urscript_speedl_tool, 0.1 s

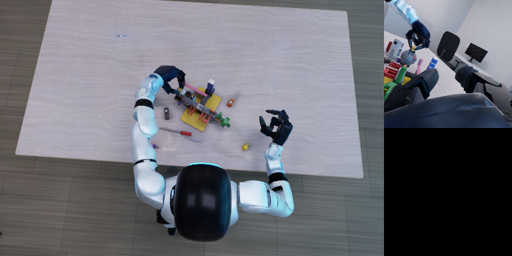R 265 806 241, -75 -13 65, 62 -50 61, 23, tips -17 75 127, -15 104 125, -51 51 53. L -52 870 364, 41 85 -33, 55 6 83, 17, tips 1 71 125, 2 94 130, 43 43 56. Camera 996, 0 97 23, 100 0 0

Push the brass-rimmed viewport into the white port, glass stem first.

speedl(in_tool([0.000, 0.000, 0.000, 0.00, 0.00, 0.00]), a=5) # right
rq_move(183) # right
set_thumb([0.000, 0.000, 0.000]) # right
set_index([0.000, 0.000, 0.000]) # right
set_middle([0.000, 0.000, 0.000]) # right
speedl(in_tool([0.002, -0.002, 0.004, 0.00, 0.00, 0.00]), a=5) # left
rq_move(255) # left
set_thumb([0.000, 0.000, 0.000]) # left
set_index([0.000, 0.000, 0.000]) # left
set_middle([0.000, 0.000, 0.000]) # left
